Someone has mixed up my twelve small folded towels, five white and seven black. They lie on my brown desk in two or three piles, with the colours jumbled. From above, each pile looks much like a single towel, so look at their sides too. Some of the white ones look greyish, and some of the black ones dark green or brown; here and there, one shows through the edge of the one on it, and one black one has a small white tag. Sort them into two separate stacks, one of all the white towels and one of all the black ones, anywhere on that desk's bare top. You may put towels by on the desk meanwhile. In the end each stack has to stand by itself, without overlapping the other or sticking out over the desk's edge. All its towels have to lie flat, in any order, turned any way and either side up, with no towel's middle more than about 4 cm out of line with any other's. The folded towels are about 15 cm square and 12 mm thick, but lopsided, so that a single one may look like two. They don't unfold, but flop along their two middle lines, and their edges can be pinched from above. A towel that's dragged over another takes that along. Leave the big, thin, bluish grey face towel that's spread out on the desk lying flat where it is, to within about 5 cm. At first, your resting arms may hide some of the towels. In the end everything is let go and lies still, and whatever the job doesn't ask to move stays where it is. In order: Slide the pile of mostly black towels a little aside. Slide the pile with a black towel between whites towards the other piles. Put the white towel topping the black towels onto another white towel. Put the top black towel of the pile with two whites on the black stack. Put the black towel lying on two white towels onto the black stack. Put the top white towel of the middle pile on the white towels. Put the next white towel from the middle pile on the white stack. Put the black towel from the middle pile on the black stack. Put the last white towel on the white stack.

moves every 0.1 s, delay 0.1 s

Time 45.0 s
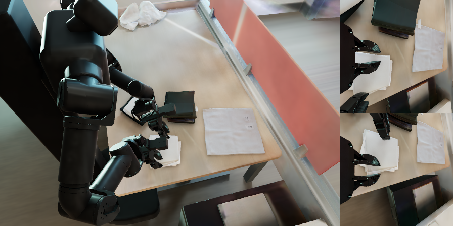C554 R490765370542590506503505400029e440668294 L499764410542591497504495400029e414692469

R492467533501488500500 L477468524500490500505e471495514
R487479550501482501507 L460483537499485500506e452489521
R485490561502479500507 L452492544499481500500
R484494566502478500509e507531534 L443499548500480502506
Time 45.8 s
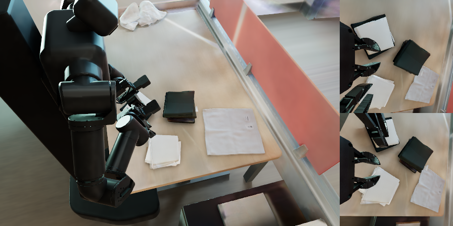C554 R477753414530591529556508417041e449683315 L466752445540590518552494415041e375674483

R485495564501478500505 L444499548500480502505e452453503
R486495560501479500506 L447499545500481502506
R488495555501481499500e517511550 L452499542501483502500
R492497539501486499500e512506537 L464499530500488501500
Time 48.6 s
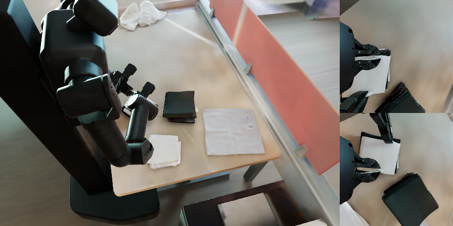C554 R470770449517590539583508445011e462691345 L450769479530590531579495438011e365665486

R495499502 L501500497
R495499502 L501500497
R495499502 L501500497
R495499502 L501500497
R495499502 L501500497
R495499502 L501500497
R495499502 L501500497
R495499502 L501500497
R495499502 L501500497
R495485502 L501486498
R495471501 L500472498
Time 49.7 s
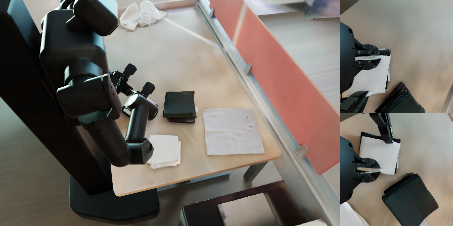C554 R470769449517590539583508445011e462691345 L450769478530590531579495438011e365664487

R498451502 L502452499
R502441498 L500441501
R508441489501502499490 L509440493501501500490
R510447478501503500490 L515446483501503500490
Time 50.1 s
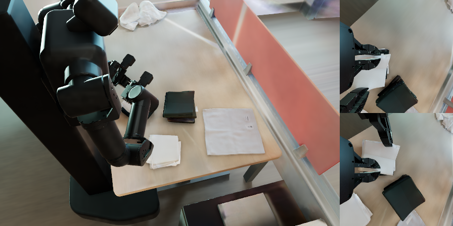C554 R468746448516590540583510445011e459691343 L451746475529591530578495438010e363659492

R515467462500513499490 L527464468500511499490
R519483451499522499490 L535480459501519498490e520531492
R517499442498524500490 L538497450500521499490e527542481
R519507441499523499490 L539506446500519500490
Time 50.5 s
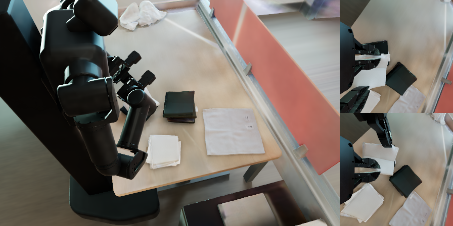C554 R474737430525591535568509427010e452689330 L463737459536590522562495422010e370667489

R520511438498522499490 L539510446500518500490
R519510438498522499490 L540511445500519500490
R520510438498522499490e469475457 L540511447500519500490e543535465
R518510438498521499490e468473462 L539511447500518500490e544529463
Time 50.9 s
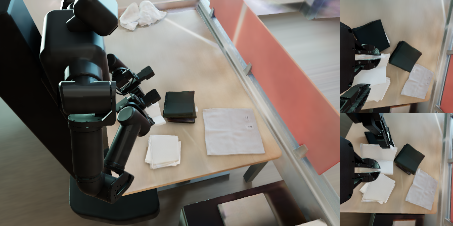C554 R480741409534591526546508411010e442683313 L477741438540591513541494409010e385682480

R518511437498522499491 L539511448501517500490
R518511437498522499491 L539511448501518500490
R516518442498521499491 L536518453501518500490
R515526447498519499491 L533525459501517500490
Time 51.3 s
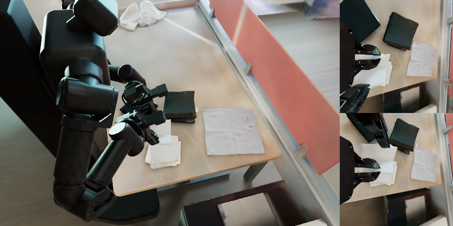C554 R488746384541590512513507401010e431672300 L494746413543590499512493401010e405692468

R509538463497511500491 L521537477501509500490
R506544477497504500491e490504507 L511544491
R501537489e492507509 L502539503
R500528491 L501528506e510499511
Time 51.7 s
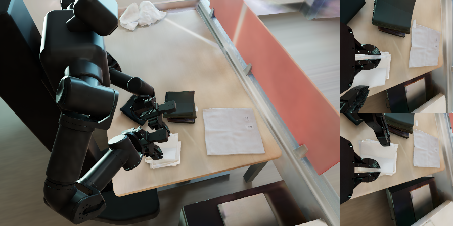C554 R490762374542590506504505400010e427670299 L500761406543590495504493400010e416693466

R501516495500500500521 L500516505502500500520e510499513
R501507499500500500521 L500509504502501500520
R503501499500501500517 L499503501500500500517
R503500498500501500506 L501502505501499500507
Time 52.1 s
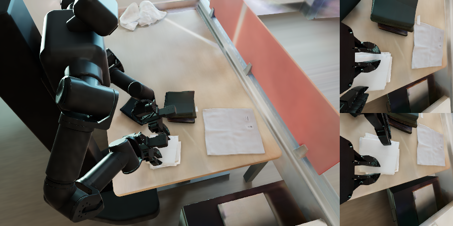C554 R489766373541591507504506400028e426671301 L500765406542590496503494400027e418693468

R504500498 L501502505
R504500497 L501501504
R504499497 L501501504
R503499498 L501501503
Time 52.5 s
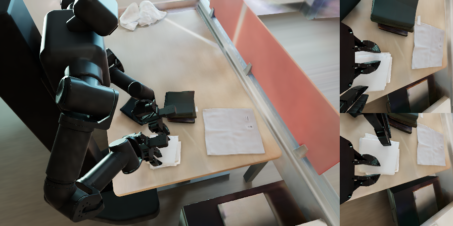C554 R490766373541591507504506400029e426671301 L500766406542590496503494400029e418693468

R503500499 L501501503
L501500502
hold
hold
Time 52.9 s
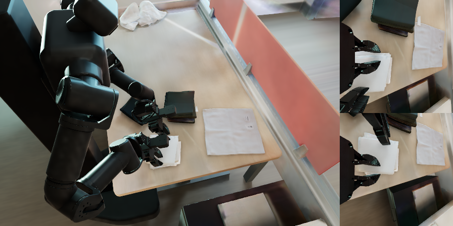C554 R490766373542591506503506400029e426671300 L500766407542591497503495400029e418693468

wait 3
R499483504 L499484499
R499467508 L498467497
R494465523501493499505 L485465508499495500505
R489471533501487500505 L472471522498489500505
R484484548501481501507 L455488538499484501507
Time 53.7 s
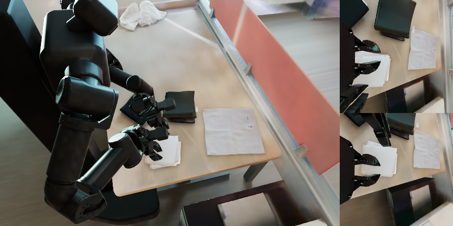C554 R489755378541591508509505401031e428672300 L497754410543590500509495401031e413692470

R483494558502478500500 L447498545499481501500
R481499562502477500506 L440504549500480501506
R480500562502477500500e513526534 L441503548500480501500
R481500562502478500505e514525538 L440503547499481502506
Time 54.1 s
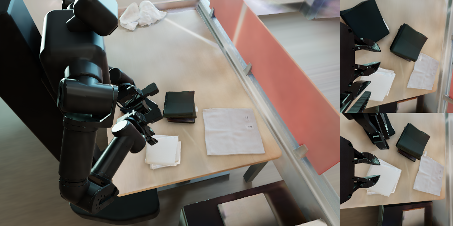C554 R481753400536591521539506408038e434679309 L478752430542590512537495407038e390685478

R480500561502478501500 L442503548499481502500e442458513
R481500561502477500506 L441503549500481502506e446454509
R481499561502477500505 L440503549500480502500
R482500556501479500506 L444503546500482501505
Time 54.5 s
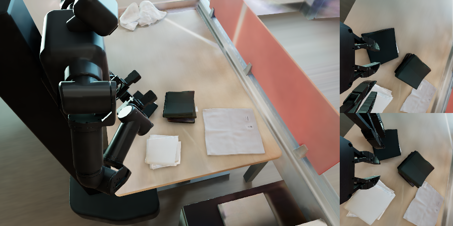C554 R473754424526591533566508425044e442688325 L457753450537590523562494422044e368669485

R484500552501480500500 L448502542500483501500
R487500539501485500500 L460502531500488502500
R492499527501490500500 L471502521500492502500
R495500513500495500500 L486501511500496501500
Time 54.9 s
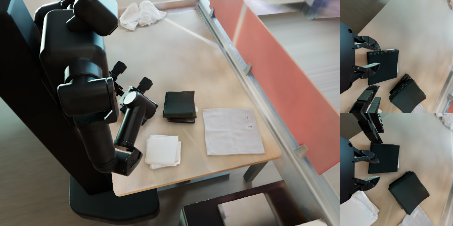C554 R467754442517590540582510443048e450692339 L440753466531590530577494437048e358655488

R498500504 L493501503
L498501499
L498501499
L498501499
L498500499
hold
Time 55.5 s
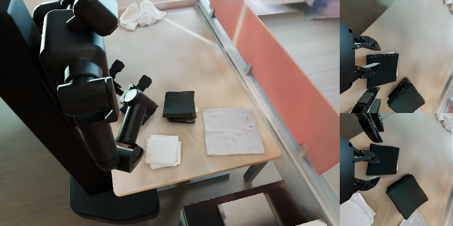C554 R467754445516590540583510445048e452692341 L437753467530590531579495439048e357653489

hold
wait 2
R501506501503496501500 L505506505501500499500
R502512502506493502500 L510513512503500497500
R508521501508489502500 L517521521506500495500
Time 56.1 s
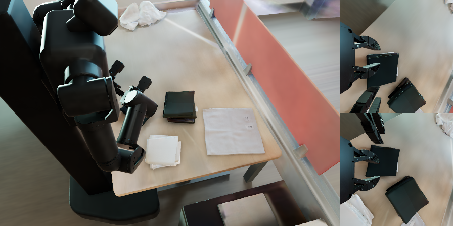C554 R466756445512588545586514451048e456691338 L439756469531590532578494438048e358655488

R507526502511485503500 L521526526508500494500
R509529498508488501500 L518527523507499495500
R506529497505492500500 L512527516505499497500
R502524500502496501500 L507523509
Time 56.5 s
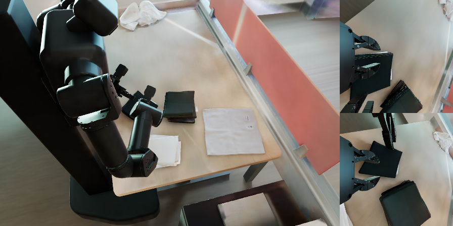C554 R468766447500581558592523469048e466688332 L445767477537584539578495438048e361661484

R502521498 L504519504
R501510501500500500460 L503511501500500500460
R499504501500500500460 L501505500500499500460
R500500502501500500461 L501502500500500499461
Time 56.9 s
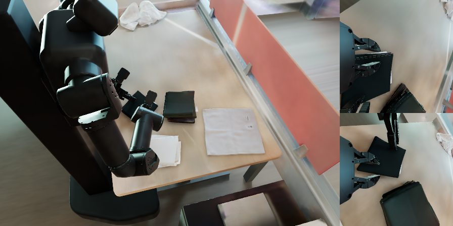C554 R469772446500582557592522469020e467687333 L445772479537584540579495438020e363665482

R499499502501500500480 L502501499500500499480
R495498503501499501487 L504500496499501499490
R494498503501499501487 L503500496499501500490
R495498503501499501487 L503500496499501500490
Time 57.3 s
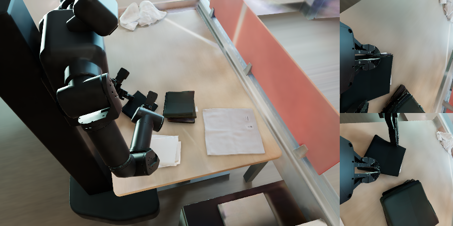C554 R470773445500582557593521469014e467687333 L445772479537584541579496439011e363665482

R495498503 L503500497
R495498503 L503500497
R495498503 L503500496
R495498503 L503500496
R495498503 L503500497
R495498503 L503500497
R495498503 L503500497
R495498503 L503500496
R495484503 L503485497
R496469502 L502471497
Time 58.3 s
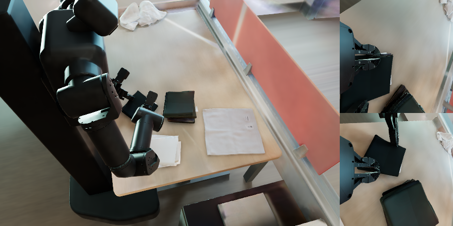C554 R469771445500582557593521469014e468687332 L445770479536584540579496438011e362662484

R499449503 L504451499
R503439500 L503439501
R514442500500505499490 L517441503501503499490
R520451498500508499490e486505504 L529449503500507499490
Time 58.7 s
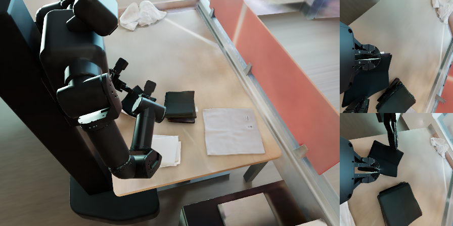C554 R468751446499582557592523469014e468687331 L446752478537584539578495437011e361656491

R531469498501516499490e477508503 L549467504500515498490
R538483497501523500490 L563482504501522498490e535512535
R542493495500525500490 L571490505502524499490e543519531
R543495496500525499490 L572492506502523499490
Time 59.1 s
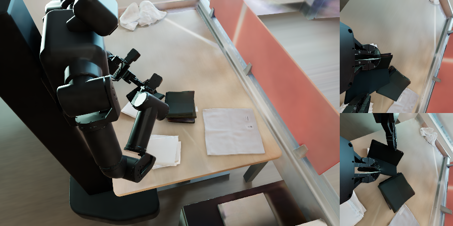C554 R479740445512582556583523449013e460689333 L466741478545585528561494421010e371656504

R543497495500524499490 L573494506501522498490
R542498494500524500490 L572495507501522498490
R543499493500524500490 L572495508502522499490
R541499493500523500490 L572495508502521499490
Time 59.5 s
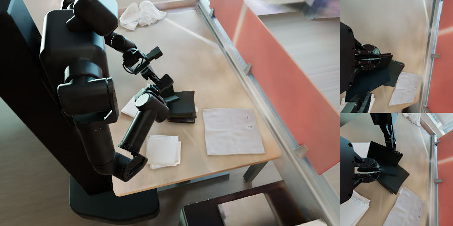C554 R497738444532582548558523422012e452691337 L497740478553585509527493404010e395664514

R538503493499523499490e497502511 L568498507502521498490
R534508493499522500490e500501511 L562502507502520498490
R521525495499512500490 L541519507502511500490
R512538496499505500490 L525533507501503500490
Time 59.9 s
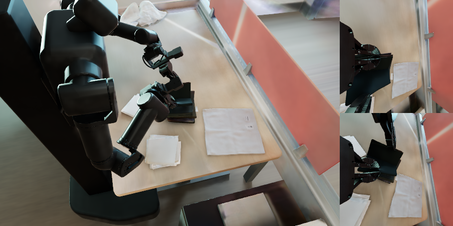C554 R511741442545581538534524409012e450692341 L520742479555584496500494400010e413668515

R502538494 L509534504
R498530494e510498491 L504525505
R497518496499499500518e512498491 L502514502500499500520
R498510498499498500518 L501507500500500499520
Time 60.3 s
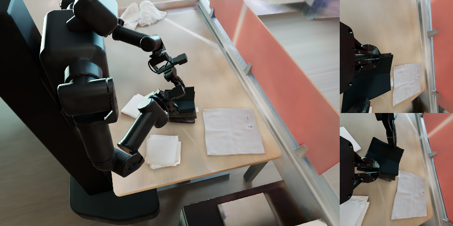C554 R512752441545582536532523408014e451692340 L522753481554584496500495400012e417671513

R500503500499499500514 L502501500500500499516
R504502497499501499506 L500502502501499500507
R503501497 L500501502
R503501497
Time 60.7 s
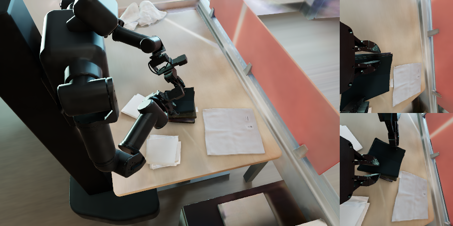C554 R511754441544582537534523409029e452692340 L523754480555584495500495400029e417672512

R502501497
R502501497
R502501497
R502501498
R501501498
hold
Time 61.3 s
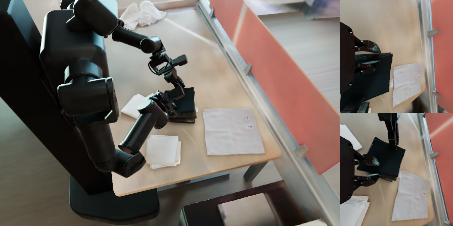C554 R511754441545582536533523408029e452692339 L523754480555584496500495400029e417672512

hold
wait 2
R500486503 L499486497
R499472507 L498472494
R493466509500496500500 L487468494499497500500
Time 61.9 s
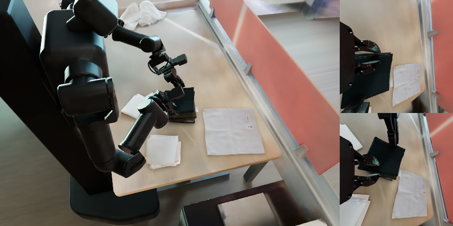C554 R511751440545582535533521408029e453692339 L522751479554584496501495400029e416671513

R488469506500493500500e513498496 L474472496499493501500
R480485504498490500506e514497491 L454489493499487502506
R472500504497486499506 L443502491499483502506
R465508504496485500508 L431513486497483504508
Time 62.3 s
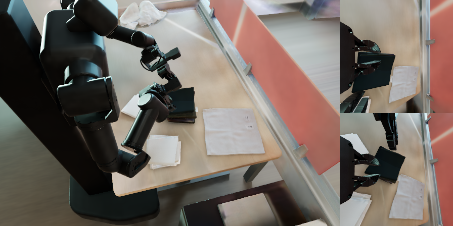C554 R503743442539584539545519413034e456691338 L507743477553584506520494402034e403668513

R465509503496485501505 L431512488497483504505
R465509504497485501506 L431512489498482504506
R467509503497486500500 L432512487498482504500e447491474
R466509503496485500505 L431512485497482504505e448489470
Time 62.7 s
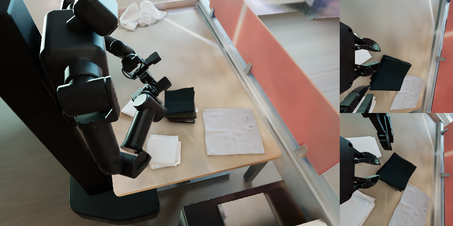C554 R490747443531586541560516421040e457691337 L483747475548586516542494410039e385665508

R466509504496485500500 L431512487497482504500
R466510504496486501505 L432512488497482504505
R465510503496485501500 L432512487497482504500
R469508503497486501505 L438511487498484504505
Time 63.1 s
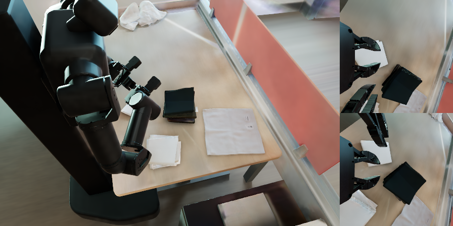C554 R475752444521589541576511436046e459691338 L454751471538588527568493427045e365659494

R472508503497488500500 L443511488498485504500
R481510503498492500500 L462512492498490503500
R488513502499495501500e508499503 L476515494499495502500
R496508501e507499501 L492508498e495499489
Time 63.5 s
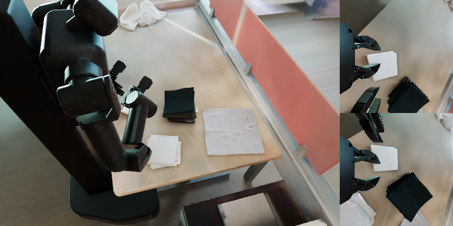C554 R467756445516590540583510445049e460691340 L438756468531590531578495438048e356653485

R499503500 L496503498
hold
hold
hold
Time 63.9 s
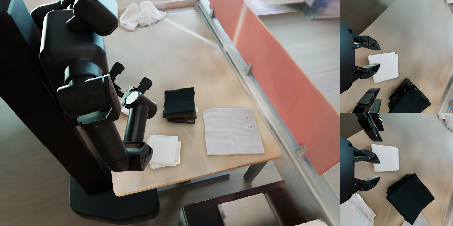C554 R467757444515590540583510446049e462690341 L437757467530590531579495438048e356655483

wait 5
R501510508500497500500 L507510511500497500500
R503521515500493500500 L513521522500493500500
R506531518500492499500 L520531531500491500500
R507537519500491499500 L521536532500490500500
R504534511499494499500 L515532523501494499500
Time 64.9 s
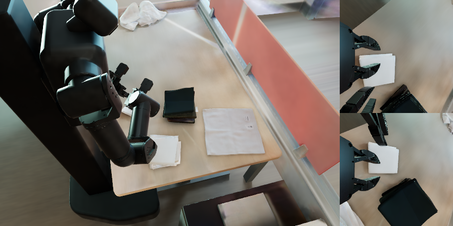C554 R467766451511590542588511454049e465690345 L441766475526591532584495447048e359660481

R505527503 L508527510
R501516500499500500460 L501516503501500500460
R500507499499500500460 L502506501500500500460
R501501501500500499461 L501502500500500500461
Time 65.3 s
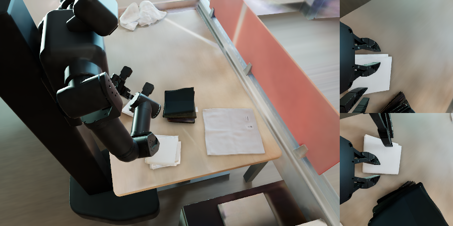C554 R468775453510590542590510457021e468689350 L445775479526590534586494449021e363666479

R501501500500500499479 L499502501500499501479
R498500500500500501490 L501501498500500500491
R498500500500500501490 L501501498500500500491
R498500500500500500490 L501501498499500500491
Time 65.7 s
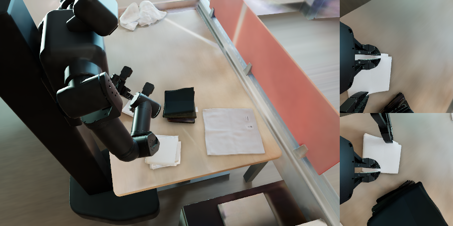C554 R469776453511590542590509457010e468689350 L444775480525590535586495449009e363666479

R498500500
R498500500
R498500500
R498500500
R498500500
R498500500
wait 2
R496484502 L503484498
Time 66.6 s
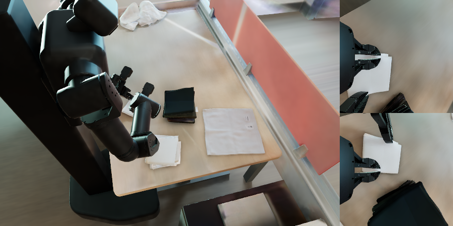C554 R469776453511590541590509457010e467689350 L444776480525591534586495450009e363665480

R494469503 L505469497
R497449505 L505449499
R502437501 L502437501
R512435490501502499490 L507435496502500499491
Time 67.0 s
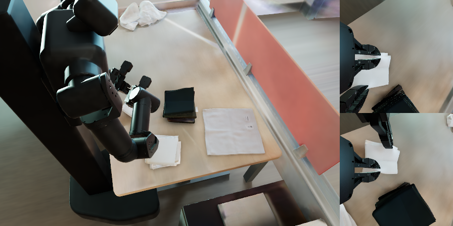C554 R465761453509591541590510458010e466690349 L446761477525591532586494449009e361662483

R515440480501503499490 L514438486502501499491
R521460462500514499490 L525456470501511499491
R524475451499524498490e476501456 L535472460501520499491e516523497
R523492440498526499491e473496445 L539489451500522500491e524538484
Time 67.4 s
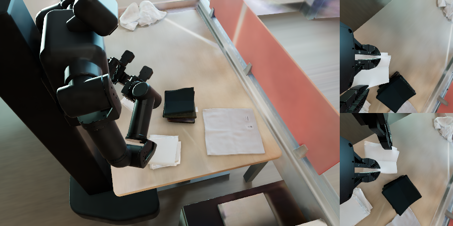C554 R469740443515590540584510447010e462690341 L453740468529591530579495439009e362661485

R524499438500524498491 L542498447500519500491
R528504434499524498491 L543503445500519500491
R526503434498524499491 L543504444500520499491
R527503434498524498491e469476452 L543504445500520499491e544536466
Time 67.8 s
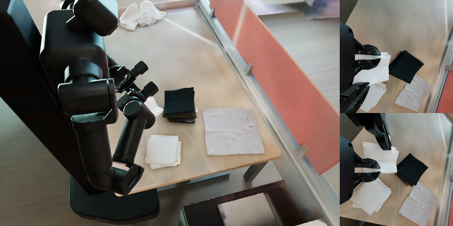C554 R478739415528591531558509419009e449684316 L472739442539590519553495416009e378679476

R526504434498523498491e468472455 L543504444500519500491e547532462
R525504432498524498491 L543505445500519500491
R526504431497524498491 L543505446501519500491
R523514438497522498491 L539515452501519500491
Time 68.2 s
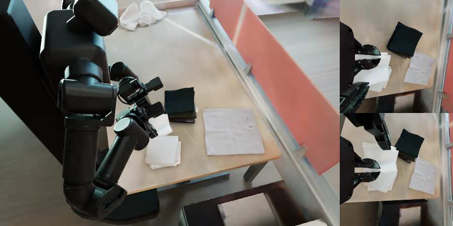C554 R485741393536591520532508406009e439674301 L487741421542590507529494405009e395689466

R521524445497521498491 L535524458501518500491
R514539460497513499491 L521539477502509501491
R511548475498504499491 L512547489
R506541485e491507509 L503541501e510500510
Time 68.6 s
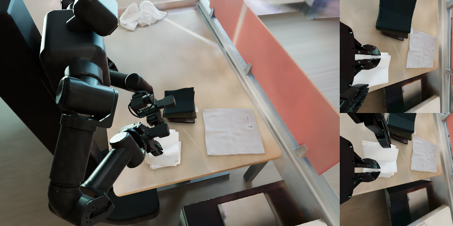C554 R491755375541591511511507401009e432668295 L499755405543590499510494401009e413693462

R504530489e492508509 L500529505e509500514
R504516495499501499521 L500517505500500500521
R503507498500501499521 L499508500500500500521
R504501501500501499517 L499503500500499500518
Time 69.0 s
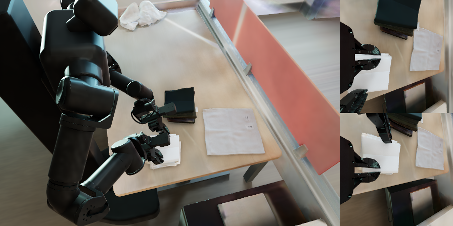C554 R491763373541591510511506401023e430669297 L499763406543590499509494401022e415693465

R505501497499501499507 L501502503501498500507e503500503
R505500496 L501501504e503500504
R506500496 L501502506
R506500496 L501502505
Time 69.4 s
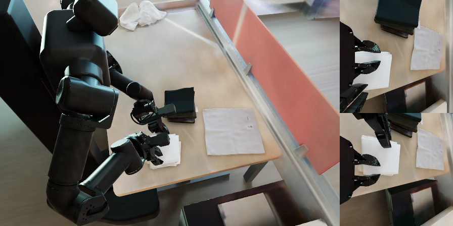C554 R491763374541591510510507401029e430670297 L499763405543590499509494401029e416693465

R506500496 L501501505
R506500496 L501501504
R504499497 L500500502
R502500498
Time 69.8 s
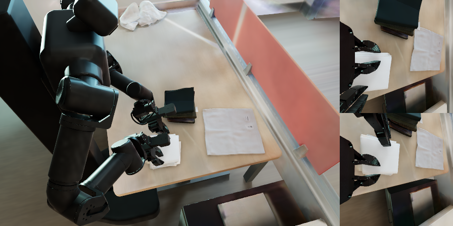C554 R492763373541591510510506401029e430669297 L500763406543590500510495401029e416693466

R501500499
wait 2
R500487499 L500488501
R500475499 L500475501
R500457501500499499508 L501457500499500498508
